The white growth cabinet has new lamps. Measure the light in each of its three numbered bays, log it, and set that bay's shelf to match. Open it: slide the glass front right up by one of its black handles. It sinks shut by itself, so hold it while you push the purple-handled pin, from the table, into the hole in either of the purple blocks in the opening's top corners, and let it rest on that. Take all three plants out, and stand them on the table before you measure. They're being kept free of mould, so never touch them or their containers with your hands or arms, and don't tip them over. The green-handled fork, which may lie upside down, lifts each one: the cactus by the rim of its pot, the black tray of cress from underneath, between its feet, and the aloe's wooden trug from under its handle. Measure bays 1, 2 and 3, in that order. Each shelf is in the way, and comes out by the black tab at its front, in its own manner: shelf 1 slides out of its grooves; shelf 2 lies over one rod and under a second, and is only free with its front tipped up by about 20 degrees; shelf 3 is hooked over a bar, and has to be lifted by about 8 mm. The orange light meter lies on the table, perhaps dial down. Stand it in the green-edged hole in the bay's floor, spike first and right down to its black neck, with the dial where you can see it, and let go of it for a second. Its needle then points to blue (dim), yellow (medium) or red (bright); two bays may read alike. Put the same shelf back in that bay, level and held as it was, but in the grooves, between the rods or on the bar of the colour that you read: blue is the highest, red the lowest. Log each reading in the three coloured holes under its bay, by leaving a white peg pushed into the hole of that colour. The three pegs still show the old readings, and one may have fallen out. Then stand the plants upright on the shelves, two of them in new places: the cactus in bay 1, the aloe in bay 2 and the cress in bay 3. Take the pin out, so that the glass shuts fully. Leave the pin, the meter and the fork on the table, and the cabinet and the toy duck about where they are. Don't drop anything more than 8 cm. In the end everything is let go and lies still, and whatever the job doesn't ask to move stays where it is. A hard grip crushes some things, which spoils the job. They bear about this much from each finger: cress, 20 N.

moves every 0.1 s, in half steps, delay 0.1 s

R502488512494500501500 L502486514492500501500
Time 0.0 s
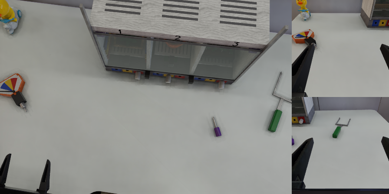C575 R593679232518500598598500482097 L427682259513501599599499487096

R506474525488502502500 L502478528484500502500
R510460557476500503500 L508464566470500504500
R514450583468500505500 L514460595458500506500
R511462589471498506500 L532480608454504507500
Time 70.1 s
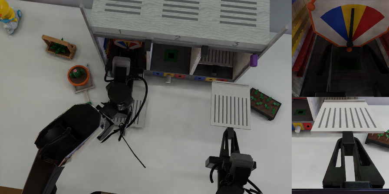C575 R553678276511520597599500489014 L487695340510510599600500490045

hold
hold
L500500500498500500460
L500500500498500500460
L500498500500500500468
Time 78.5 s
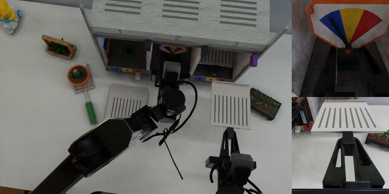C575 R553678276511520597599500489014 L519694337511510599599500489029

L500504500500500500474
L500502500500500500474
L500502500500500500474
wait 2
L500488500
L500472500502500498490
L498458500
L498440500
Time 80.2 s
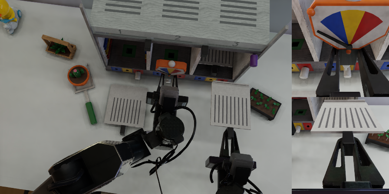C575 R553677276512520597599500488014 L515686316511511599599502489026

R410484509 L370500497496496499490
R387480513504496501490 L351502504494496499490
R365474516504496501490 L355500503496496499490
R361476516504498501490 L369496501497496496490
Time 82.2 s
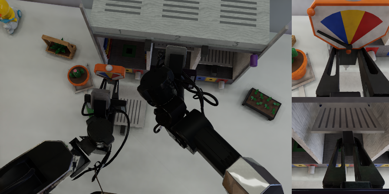C575 R518667323510544589599500489014 L476688314511517598599500489026

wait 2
R501508504
R501514506
R501514508
R501514508
R500508514
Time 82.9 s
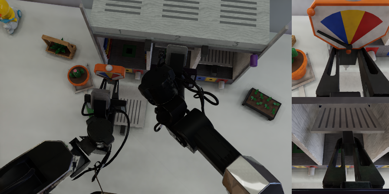C575 R518668324510543590599501489014 L476688314511517598599500489026

R501504520
R501508522
R502510524
R499516508506500497490
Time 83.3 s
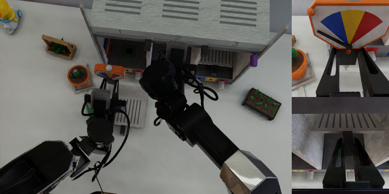C575 R518670328510544589599500489014 L476688314511517598599500489026

R497522492509498495490
R498524486511498494490
R496520488514498496490
R497522492516500498490
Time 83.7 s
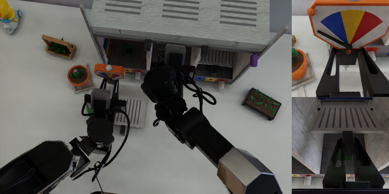C575 R518672328510536593599500489014 L476688314511517598599500489026

R497522492516500498490
R497526494514500496490
R497528494514498496490
R497528494516498496490
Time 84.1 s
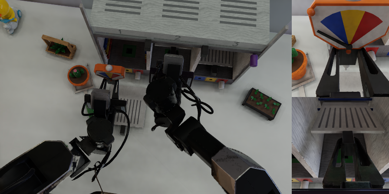C575 R518675328511525596599500489014 L476688314511517598599500489026

R497528496516500498490
R497526496516500498490
R497524496516500498490
R500516498514500498490
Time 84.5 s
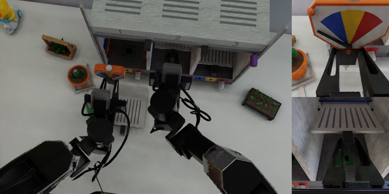C575 R518678328511512599599500489014 L476688314511517598599500489026

R500510500514500500490
R500506500508500501490
hold
hold
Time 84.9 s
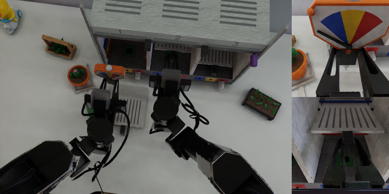C575 R518680328511505599599500489014 L476688314511517598599500489026

hold
R500504498500500498519
R500504498498500498519
R500504500498500500515
hold
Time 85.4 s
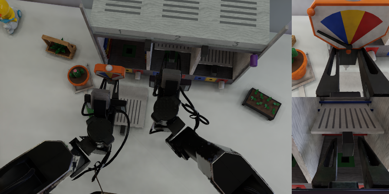C575 R518680328511505599599500489030 L476688314511517598599500489026

R495502479
R492502457
R501504437496496499500
R516506429492498501500
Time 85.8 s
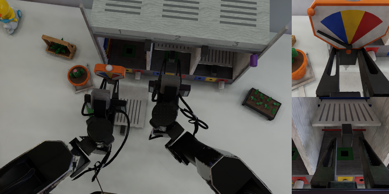C575 R518681323511506599599500489031 L476688314511517598599500489026

R570524443480502501500
R612542461470502500500
R635552472466504501500
R631556471466504501500
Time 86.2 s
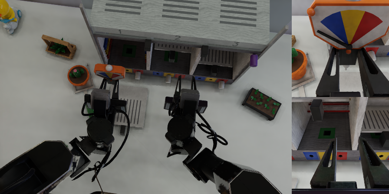C575 R531686313510520597599501489031 L476688314511517598599500489026

R598554494476502500500
R574550521486502498500
R536536537496502499500
R514518538504500499500
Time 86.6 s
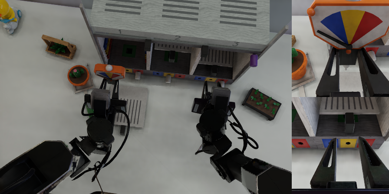C575 R549696314511533594599500488031 L476688314511517598599500489026

R498506525
R499502510
hold
hold
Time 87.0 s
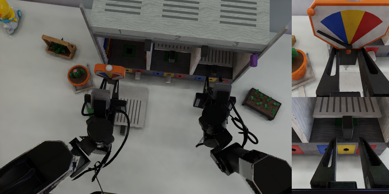C575 R549697317511532594599500489031 L476688314511517598599500489026

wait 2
R501504510
R505504519498502498500
R507502531
R505502536
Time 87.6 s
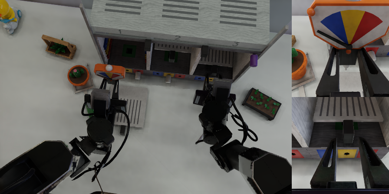C575 R549697320511531594599500489031 L476688314511517598599500489026

R507502531
R505504523
R502502512498500500469
R501502504498500500469
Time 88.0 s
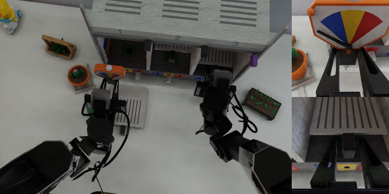C575 R550697326511532594599500488025 L476688314511517598599500489026

R500502502500500500483
R500500500500498500487
R500502500500498500487
R500504500498500498487
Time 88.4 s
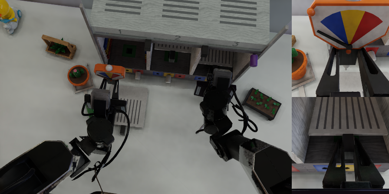C575 R550697326511532594599500488014 L476688314511517598599500489026

R500502500
R500500502500500500490
R498488502
R498478502500500502490
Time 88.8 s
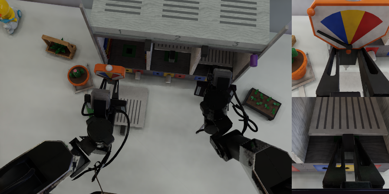C575 R550697326511532594599500488014 L476688314511517598599500489026

R500474502499500504490
R500476500497500505490
R500478500
R498480498
